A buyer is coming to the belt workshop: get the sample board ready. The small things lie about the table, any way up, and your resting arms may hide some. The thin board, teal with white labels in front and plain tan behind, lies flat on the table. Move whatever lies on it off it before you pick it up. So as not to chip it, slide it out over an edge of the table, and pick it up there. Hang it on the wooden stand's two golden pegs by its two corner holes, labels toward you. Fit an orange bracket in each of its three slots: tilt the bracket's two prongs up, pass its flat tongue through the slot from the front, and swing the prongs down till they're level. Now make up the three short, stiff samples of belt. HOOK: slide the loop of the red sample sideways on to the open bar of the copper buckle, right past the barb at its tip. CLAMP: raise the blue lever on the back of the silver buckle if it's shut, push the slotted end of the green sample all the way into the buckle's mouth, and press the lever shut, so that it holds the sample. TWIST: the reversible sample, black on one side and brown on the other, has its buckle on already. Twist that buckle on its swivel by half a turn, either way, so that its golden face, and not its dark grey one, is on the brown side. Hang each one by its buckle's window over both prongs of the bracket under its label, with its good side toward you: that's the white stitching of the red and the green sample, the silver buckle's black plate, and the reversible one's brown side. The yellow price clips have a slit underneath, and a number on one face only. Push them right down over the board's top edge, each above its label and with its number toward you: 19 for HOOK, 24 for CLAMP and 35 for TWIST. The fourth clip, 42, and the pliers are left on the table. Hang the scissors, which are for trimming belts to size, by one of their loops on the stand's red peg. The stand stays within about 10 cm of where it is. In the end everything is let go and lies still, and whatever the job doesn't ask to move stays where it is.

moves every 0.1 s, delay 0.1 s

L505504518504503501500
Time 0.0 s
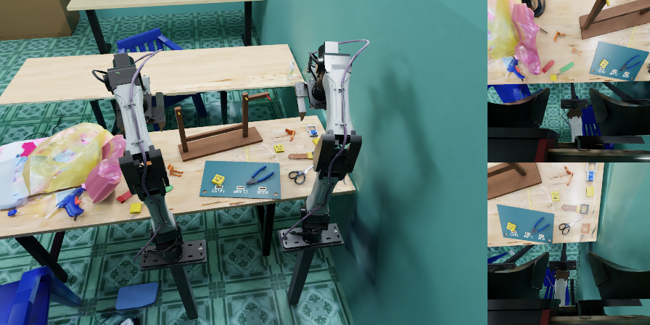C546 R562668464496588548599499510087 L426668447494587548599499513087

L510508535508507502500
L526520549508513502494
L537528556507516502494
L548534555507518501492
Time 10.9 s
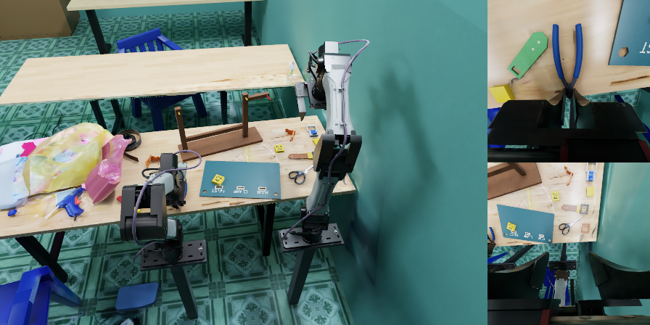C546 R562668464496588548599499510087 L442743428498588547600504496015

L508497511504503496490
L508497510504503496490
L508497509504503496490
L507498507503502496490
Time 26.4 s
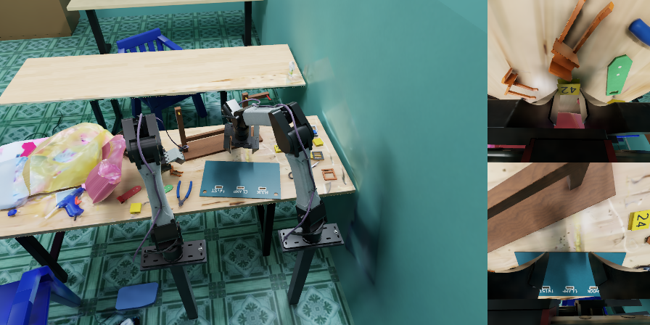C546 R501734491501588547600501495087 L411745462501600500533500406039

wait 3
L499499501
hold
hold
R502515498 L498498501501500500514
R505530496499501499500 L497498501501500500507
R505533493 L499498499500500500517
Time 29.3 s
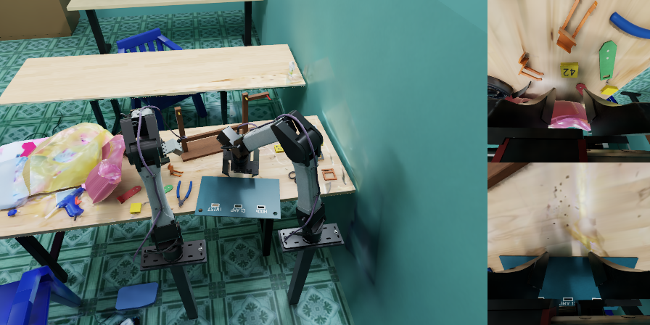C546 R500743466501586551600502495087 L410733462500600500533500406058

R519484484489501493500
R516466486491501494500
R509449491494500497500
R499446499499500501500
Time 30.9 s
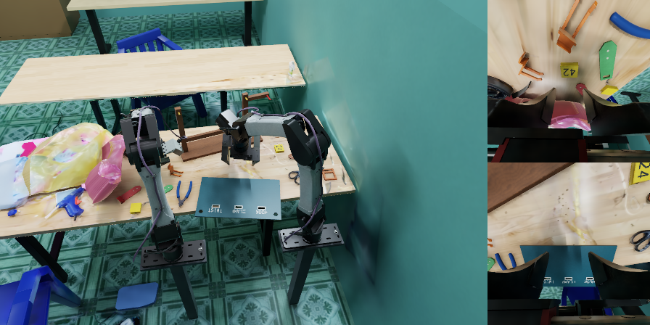C546 R500726466502588547600501495087 L410733462500600500533500406058

hold
R499501501
R499501501
R499501501
R499501501
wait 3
R497494515509493504500 L511491491497500499500
R494487530519486509500 L521482483495499499500
R506476539527482512500 L536469472496499499500
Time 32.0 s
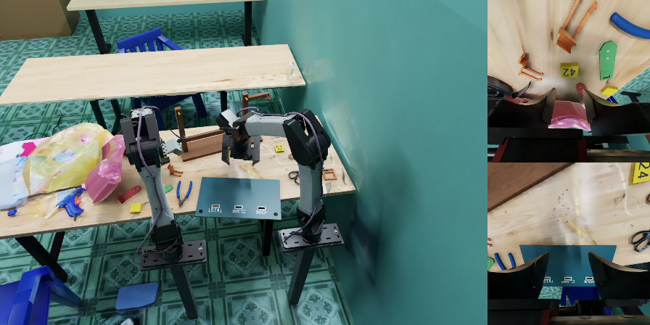C546 R500726467500587549600502497087 L411733462500600500533500406058

R517465542533480514500 L550457465497501500500
R522456545537478515500 L563456464500504501500
R522452546540476514500 L569464467500505501500
R520451545542475513500 L567483473500504500500
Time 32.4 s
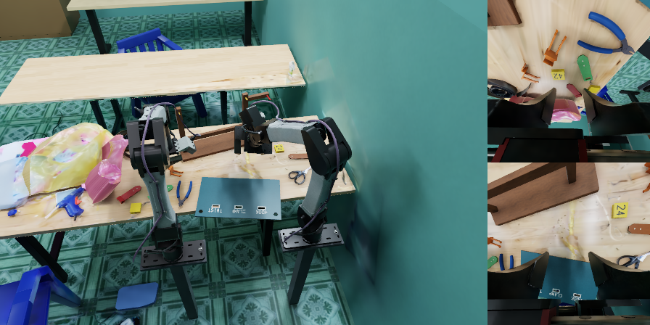C546 R510719477482572567598514511087 L427723456500600501528501404058

R519450542543474512500 L560495481500502500500
R519452540543474512500 L559506488501501500500
R519451538543474511500 L563512496503501499500
R520448535544474511500 L569516493505503499500
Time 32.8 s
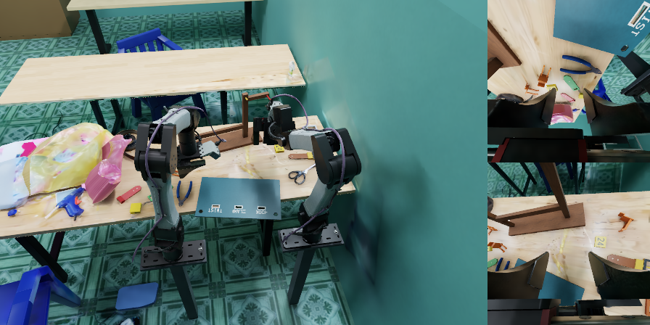C546 R523711489463546581593520531087 L449723451500600499519499402058

R521447531545474510500 L570520487504503499500
R522448528544475510500 L568523475502503499500
R522445524543475509500 L566522470502503499500
R523452522540477508500 L562520464502503498495
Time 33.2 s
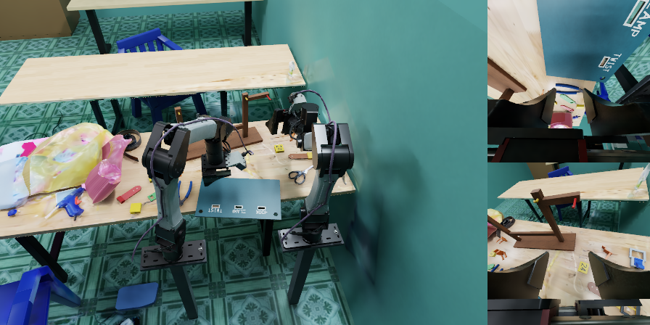C546 R536701502447512584584520550087 L472730445500600501509501400058

R526457523538479507500 L560519460503503497495
R523465520532483503500 L551519452501504499500
R518474514525487500500 L544519445500505500500
R505477502519490498500 L534513453500505500500
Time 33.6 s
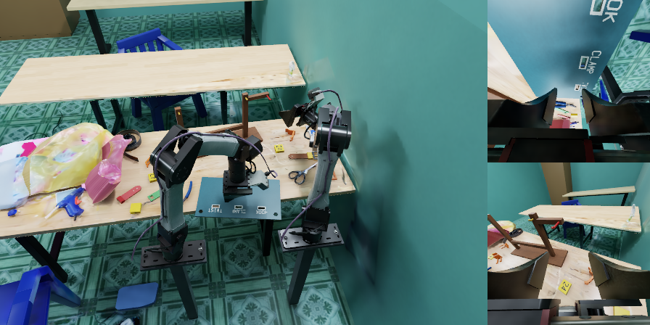C546 R548695514437486577575514564087 L491736430501600501498501400054

R497483496514493498500 L526508463500504500500
R494492493509495498500 L515502482
R496498495506497499500 L508501493
R497501497504498499500 L503501499
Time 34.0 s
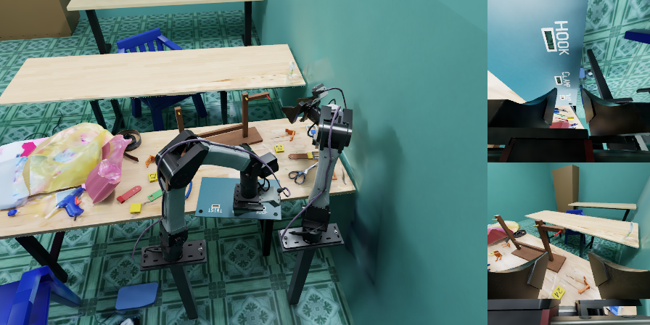C546 R549690514432478570571505570087 L499738419500600501492501400054

R498502498503499499500 L502501500
R499502499 L502501500
L502501500
L502501500
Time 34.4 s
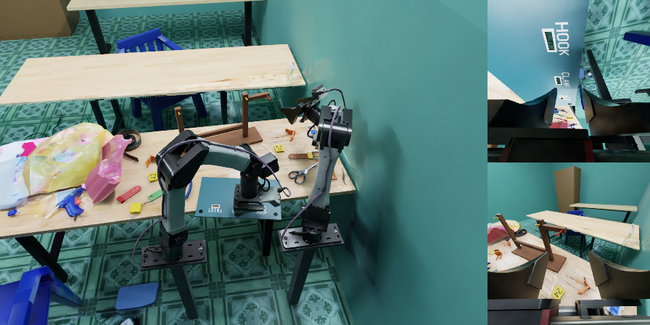C546 R549690514431477569570504571087 L499738419500600501493501400054

hold
hold
hold
hold
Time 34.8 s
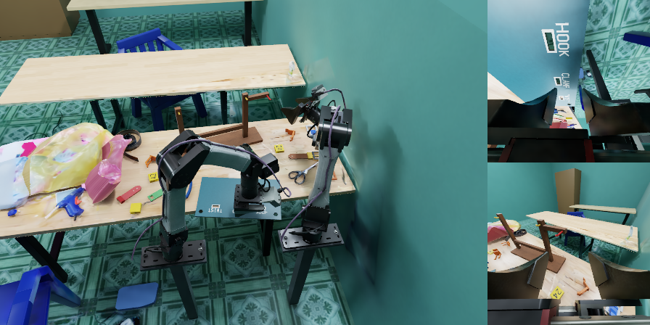C546 R549690513431476568570502571087 L499739419500600501493501400054

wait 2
L502501501
L502503501500500499500
L501506501
L499509500500499499500
L497510498
L494511497498499502500
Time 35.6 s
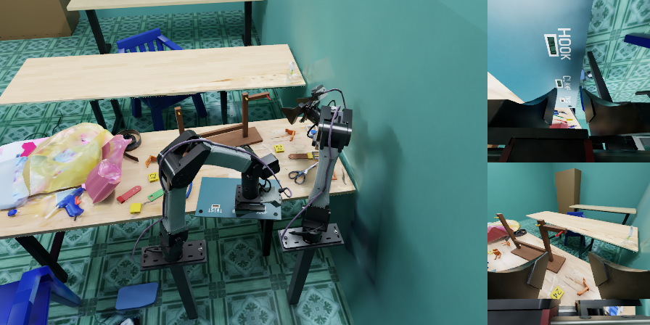C546 R549690513431476568570502571087 L500740420501600502493502400054

L495508498
L496505498
L497503499
L497502499
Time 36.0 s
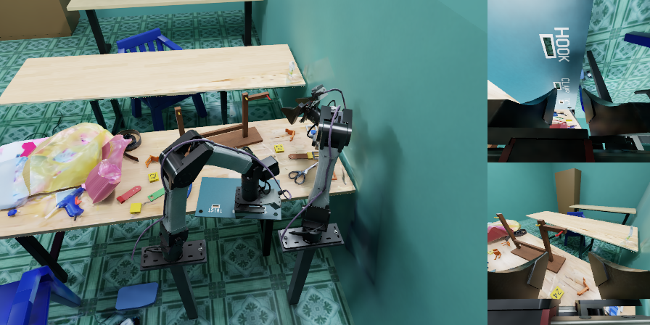C546 R549690513431476568570502571087 L499742419500600501494501400054

L496502499
L496502498
L496502498
L497501499
hold
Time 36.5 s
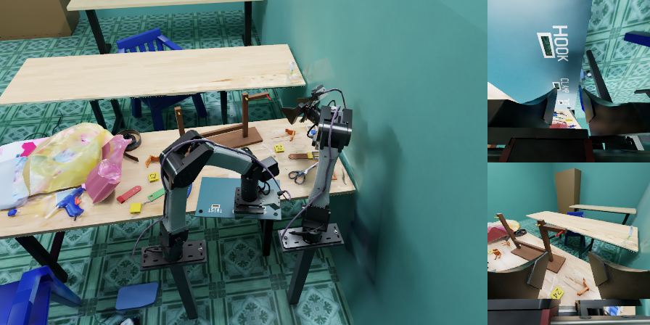C546 R549690513431476568570502571087 L499742419500600500494500400054

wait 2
L500501500
L501502501501500499500
L501504501
L502506501
L502507501
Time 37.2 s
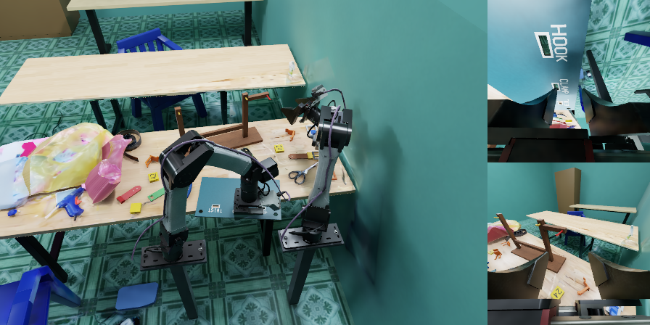C546 R549690513431476569570503571087 L499743419500600500494500400054

L502508500
L500507500500500500500
L501505500
L501503500
